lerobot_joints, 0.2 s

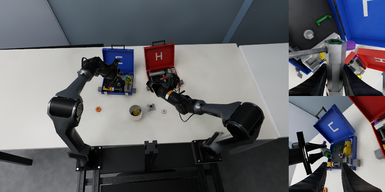R joints 41 85 -31 4 -28 57, 304 -33 179, 71 59 -38, 5 -59 -81, 23. L joints -10 102 -76 -26 47 -56, 407 133 118, 37 -44 -82, 72 -42 55, 24. Camera -153 26 922, 47 -3 -88, -5 -100 0
{"right_j1.pos": 41.4, "right_j2.pos": 85.0, "right_j3.pos": -31.1, "right_j4.pos": 4.2, "right_j5.pos": -27.7, "right_j6.pos": 57.3, "right_grip.pos": 23, "left_j1.pos": -9.7, "left_j2.pos": 102.1, "left_j3.pos": -76.1, "left_j4.pos": -25.6, "left_j5.pos": 46.8, "left_j6.pos": -56.3, "left_grip.pos": 24}

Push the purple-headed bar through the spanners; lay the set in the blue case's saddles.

{"right_j1.pos": 41.1, "right_j2.pos": 84.3, "right_j3.pos": -30.6, "right_j4.pos": 4.4, "right_j5.pos": -27.6, "right_j6.pos": 57.5, "right_grip.pos": 23, "left_j1.pos": -11.7, "left_j2.pos": 108.9, "left_j3.pos": -80.6, "left_j4.pos": -4.2, "left_j5.pos": 41.1, "left_j6.pos": -89.7, "left_grip.pos": 10}
